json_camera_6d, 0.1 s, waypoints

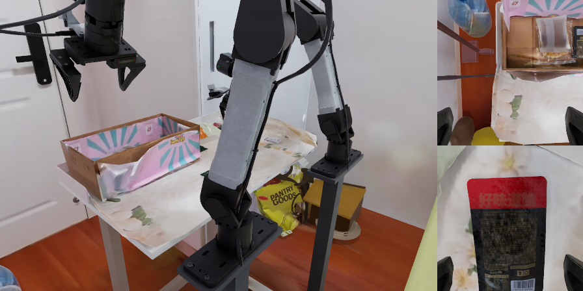R 43 -100 1113, -22 86 46, 32 -38 87, 96. L -226 -108 573, -31 71 63, 67 -30 67, 98. Camera 401, -1 -92 -40
{"right": {"position": [0.043, -0.100, 1.113], "rotation": [-0.923, -0.333, 0.191, 0.318, -0.384, 0.867], "gripper": 0.096}, "left": {"position": [-0.226, -0.108, 0.573], "rotation": [-0.670, -0.637, 0.381, 0.673, -0.304, 0.674], "gripper": 0.098}}

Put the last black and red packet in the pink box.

{"right": {"position": [0.045, -0.089, 1.116], "rotation": [-0.925, -0.332, 0.186, 0.311, -0.379, 0.872], "gripper": 0.096}, "left": {"position": [-0.226, -0.108, 0.574], "rotation": [-0.669, -0.637, 0.384, 0.673, -0.300, 0.676], "gripper": 0.098}}
